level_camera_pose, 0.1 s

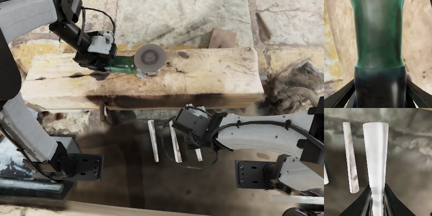R 104 693 93, -7 99 8, 98 5 19, 18. L -207 604 344, 40 91 -9, -18 -1 -98, 58. Camera 787, -2 96 28, 100 2 0
R526673273493599508598505519018 L448651336540591491482499402058

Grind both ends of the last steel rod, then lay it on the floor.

R528682275495599515599502516000 L448651336540591491481499402017
